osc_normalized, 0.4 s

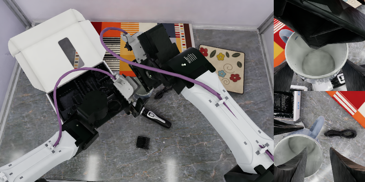R 378 -15 198, 39 34 -86, 67 -75 0, 36. L 348 7 171, 66 -72 -20, -74 -68 1, 71. Camera 129 8 757, 35 2 -94, 4 -100 0

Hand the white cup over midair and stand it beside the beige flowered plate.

[-0.002, -0.001, 0.006, 0.002, -0.003, 0.000, 0.16, 0.000, 0.000, 0.000, 0.000, 0.000, 0.000, 0.31]
